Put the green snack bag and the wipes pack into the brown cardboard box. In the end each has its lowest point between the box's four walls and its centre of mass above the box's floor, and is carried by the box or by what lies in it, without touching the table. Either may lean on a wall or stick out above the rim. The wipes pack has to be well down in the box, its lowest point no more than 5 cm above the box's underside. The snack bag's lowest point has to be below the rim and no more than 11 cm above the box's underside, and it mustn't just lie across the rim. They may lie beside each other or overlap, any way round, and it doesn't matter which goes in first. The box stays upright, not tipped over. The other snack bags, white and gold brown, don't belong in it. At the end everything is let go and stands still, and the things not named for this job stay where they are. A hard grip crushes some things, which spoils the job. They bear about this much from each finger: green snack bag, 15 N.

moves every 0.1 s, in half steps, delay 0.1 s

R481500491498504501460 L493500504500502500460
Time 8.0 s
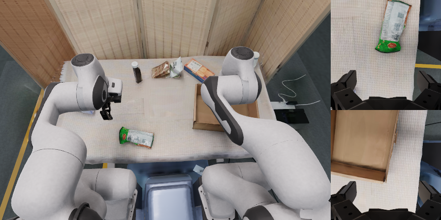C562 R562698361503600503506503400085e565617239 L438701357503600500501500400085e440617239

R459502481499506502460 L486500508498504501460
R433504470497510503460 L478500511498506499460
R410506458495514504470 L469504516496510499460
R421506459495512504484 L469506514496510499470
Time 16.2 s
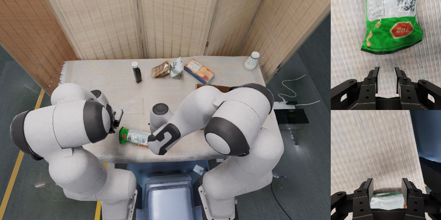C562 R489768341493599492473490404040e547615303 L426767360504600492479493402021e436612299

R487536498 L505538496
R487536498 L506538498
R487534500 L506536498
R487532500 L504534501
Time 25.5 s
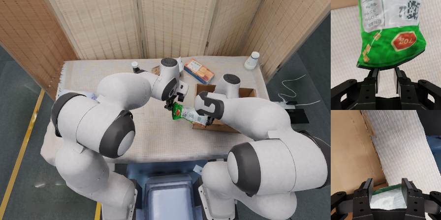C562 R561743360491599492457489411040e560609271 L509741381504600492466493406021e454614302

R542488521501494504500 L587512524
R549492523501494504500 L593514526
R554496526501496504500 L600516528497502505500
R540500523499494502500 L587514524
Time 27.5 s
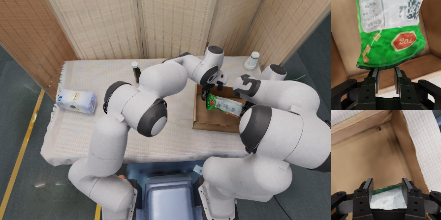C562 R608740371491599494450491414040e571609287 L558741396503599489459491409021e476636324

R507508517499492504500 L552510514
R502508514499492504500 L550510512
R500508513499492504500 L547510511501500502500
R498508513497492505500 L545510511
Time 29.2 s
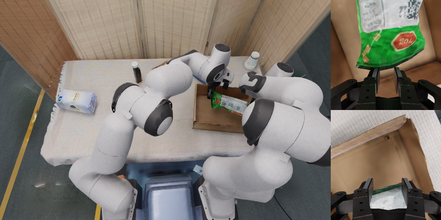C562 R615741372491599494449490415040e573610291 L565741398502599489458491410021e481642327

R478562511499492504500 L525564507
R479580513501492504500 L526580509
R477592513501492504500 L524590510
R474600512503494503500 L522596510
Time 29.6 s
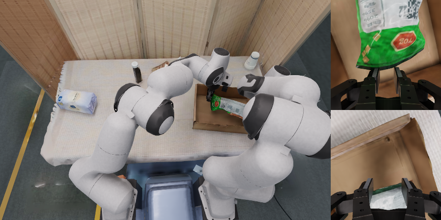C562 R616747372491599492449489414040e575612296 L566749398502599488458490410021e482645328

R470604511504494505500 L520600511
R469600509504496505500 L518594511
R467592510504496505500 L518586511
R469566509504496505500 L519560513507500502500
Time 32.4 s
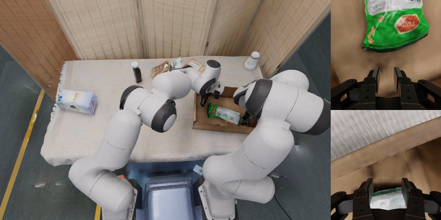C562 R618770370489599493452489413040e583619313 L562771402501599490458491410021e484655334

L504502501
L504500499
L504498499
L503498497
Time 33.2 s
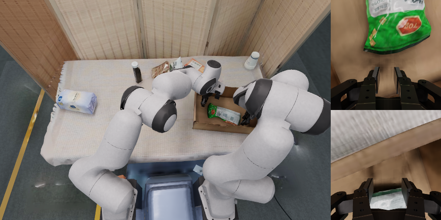C562 R618770370489599493452489413040e583619312 L563771402502599490457492410021e484655334

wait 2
R498476501 L498476501
R498454501 L498454501
R496416499 L496416499
R493380496 L490384495
R483346493 L478356490
R474326489 L467340487
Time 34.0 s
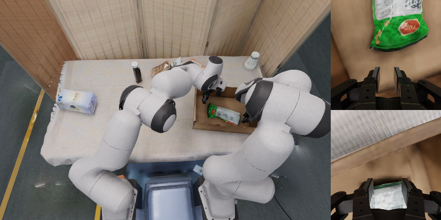C562 R619763372488599494453489413040e581617308 L563762404501600491457493410021e483652333

R446362487501500498500 L438378487
R425406485501498498500 L412422485496496499500
R409452481501498498500 L390466481493496498500
R423484473 L408494473493496498500
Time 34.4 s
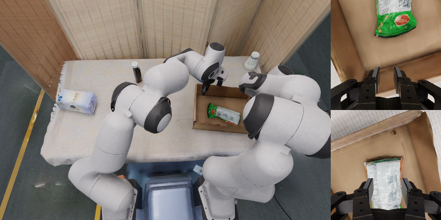C562 R613744375487599497454492411040e575611295 L557744407500600493458494410021e479643329

R421496474498500499495 L410502473493498496507
R419494480500500500495 L412498472494498495507
R411490487504502501495 L404494472496498495506
R423486488 L421490474498498494500
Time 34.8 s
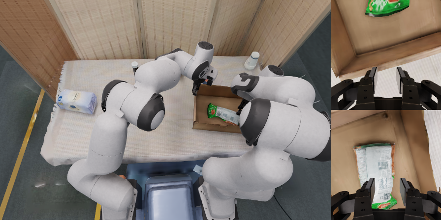C562 R604745375486599496457490410035e572610293 L546745408500600492458492409028e473638328

R421484486506502500500 L415488473498496494500
R416484485506502500500 L408486473498496494500
R408484486506502500500 L398488474499496496500
R424486483 L415490473
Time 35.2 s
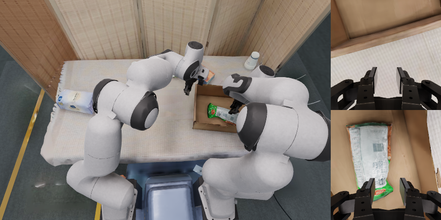C562 R592745377485599498459492409035e570610291 L534745408500600492459493409028e468633326

R422486484504502501500 L411490475
R418486485506502500500 L409490475498496494500
R411486487507502502500 L399492476498496494500
R426486484 L415492475498496494500
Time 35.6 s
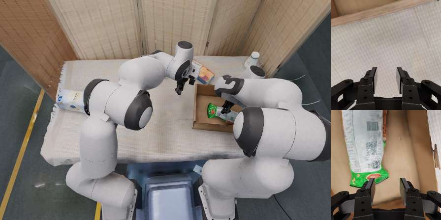C562 R581745378483599500461493408035e567609289 L522744409500600492460493409028e463629324

R426486483504502501500 L411492476498496494500
R422486484506502500500 L409490475498496494500
R414488484506502500500 L401490476501496496500
R430488481 L419492474
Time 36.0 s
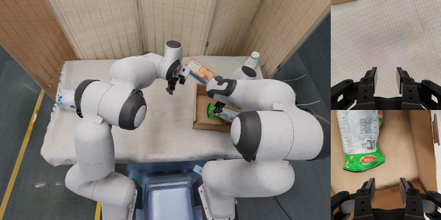C562 R571745379481598502463495407035e566609288 L510744410501600492460493409028e458626322

R428488482504502501500 L417492475501496496500
R424488483506502500500 L415492473500496494500
R416486485507502502500 L405492474500496494500
R432488483 L419492474498496494500
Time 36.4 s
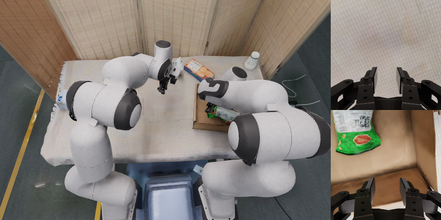C562 R560745380479598504465496407035e564609288 L498744411501600492461493408028e455624320

R430488483504502501500 L415492473498496494500
R426488484504502501500 L415492473500496494500
R417490487506502500500 L407492476500496494500
R433490487 L425492474501496496500
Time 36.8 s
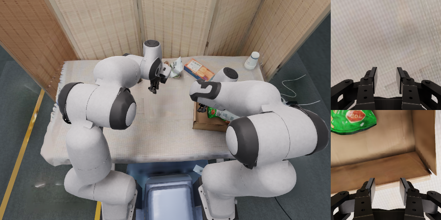C562 R549744381478597506466498406035e562609288 L486744412501600492461493408028e451622319

R431494487504502501500 L421492474501496496500
R430496488504502501500 L419492474501496496500
R420498491504502501500 L408494473502496493500
R436500490 L425494474502496493500
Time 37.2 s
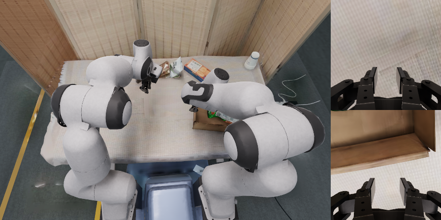C562 R539743382476597508468500405035e561609288 L476744412501600492462493408028e448621318

R431502492502502501500 L421494474500494494500
R426504497503500503500 L419494472500494494500
R417506502 L413494474500494494500
R432506502502502501500 L431494473500496494500
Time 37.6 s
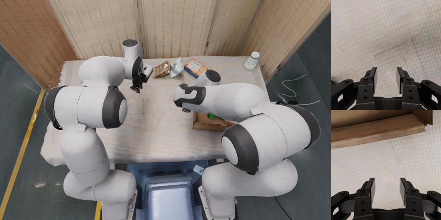C562 R528743382475596511470503405035e559609288 L462744413501600493463494408028e445620317

R425504506502502501500 L427492474502496493500
R419504510503500503500 L425492472502496493500
R409504511 L415492473502496493500
R427504507501502504500 L431494473503496495500
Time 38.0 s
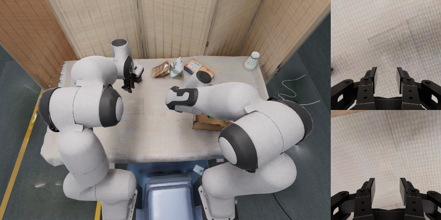C562 R517743383474596513472505404035e557610290 L450743414502600493463494407028e442620316

R423504508501502504500 L429494473503494495500
R421504509503500503500 L427494474502494493500
R409504511504500505500 L417494475502496493500
R425504506 L434494476502496493500
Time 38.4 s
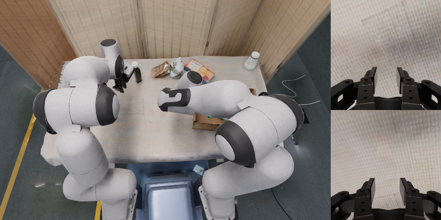C562 R506743385472595514474506404035e555611294 L438743414502600493464494407028e439619316

R421504507503502503500 L430494477502496493500
R419504508503502503500 L429494480502494493500
R409502511503500503500 L420494482502494493500
R427502507 L437494485502496493500
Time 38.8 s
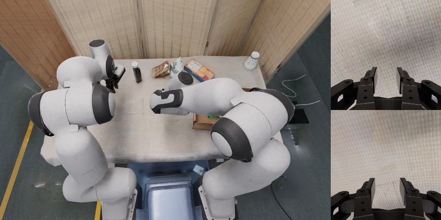C562 R495743386469594516474508404035e552612298 L426743414502600493464495407028e436619316

R423502508502498501500 L434494489502496493500
R420504512504498501500 L431494492502496493500
R410504512506498500500 L421496494502494493500
R426504510 L438500494500496494500
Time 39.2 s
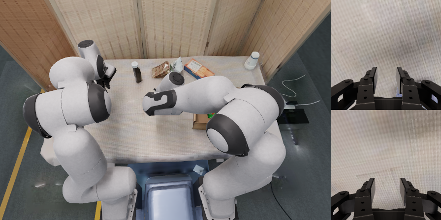C562 R484743387467593517476509403035e550614303 L415742413502600495465496406028e433619316

R421504509504498501500 L432504495500496494500
R420502512504498501500 L430506496500496494500
R411502516505498503500 L420506497500494492500
R429502513 L436506496498494492500
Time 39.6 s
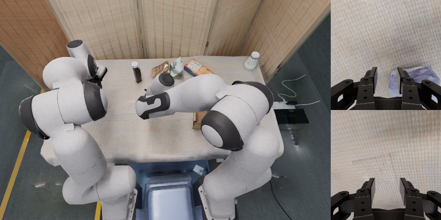C562 R472744388466592518477511403035e546617307 L403741414502600496466497406028e430620316

R425502514504498501500 L432506497498496492500
R421502515506498500500 L429506498498496492500
R411500516507496502500 L421506501500496492500
R426500512507498502500 L437506498500496492500
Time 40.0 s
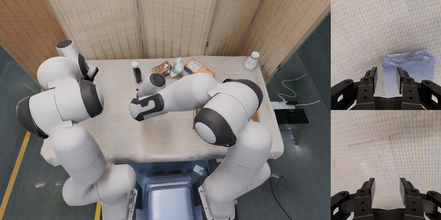C562 R461744390464591520479513403035e542619311 L391742414502600496467497406028e427622318

R422502511505498503500 L432506497500496492500
R419502514506498500500 L429504498500496492500
R407500517506498500500 L420504499500496492500
R423498515506498500500 L437504500500496492500
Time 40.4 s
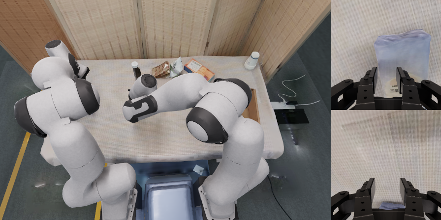C562 R450744391462590521481514403035e537623314 L380742414503600496467497406028e423624321

R419498514507498502500 L433504499500494492500
R415498515507498502500 L429504500500494492500
R405496518507498502500 L419504501500496492500
R423496515507498502500 L435504501500496492500
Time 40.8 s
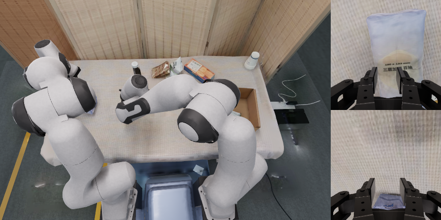C562 R438745393460589522482516403035e531627316 L368742415503600496468497405028e419627323

R419496514507498502500 L432506502502496491500
R415496517507498502500 L428506503502496491500
R403494519507498502500 L418504504502496491500
R421494515506498500500 L434504503502496491500
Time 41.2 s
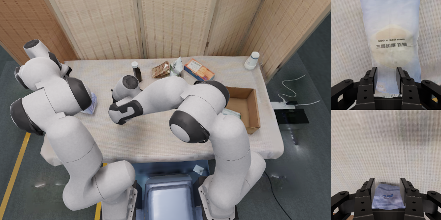C562 R427745394457587524484518403035e525632318 L357742415503600497469498405028e415631326

R417496515506498500500 L430504504502496493500
R413496516506498500500 L426504505502496493500
R407494517506496500500 L420502505502496493500
R421492513 L433502506502496491500
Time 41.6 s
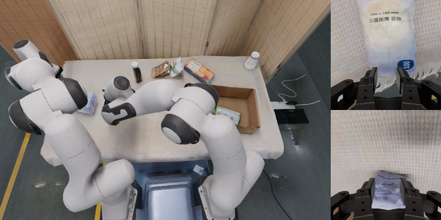C562 R416745396455586525486521403035e519637319 L345742416503600497470498405028e410635328

R427492514 L439502504502496491500
R437492513504500499500 L447504505502496493500
R443490513506500498500 L456502505502496493500
R449490511 L462502505502496493500
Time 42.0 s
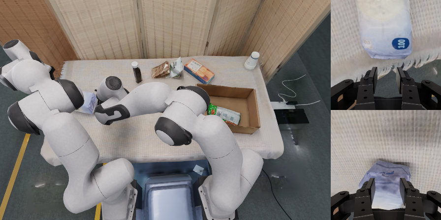C562 R406746397454585525487522403035e514643320 L335742416504600497470498404028e405640330

R457490509 L468500503502498493500
R462488507504500499500 L473500502502498493500
R466486506 L477500501502498493500
R470486505 L479500500502498493500
